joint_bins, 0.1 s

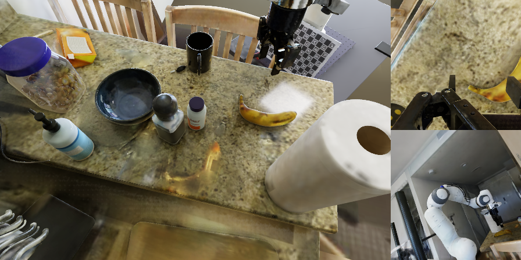R joints 5 -19 4 -138 7 122 28, 446 91 114, 4 8 -100, 39 92 9, 65. Camera 871 272 545, -30 -34 -89, -75 66 0

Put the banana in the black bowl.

128 136 132 134 126 129 143 191
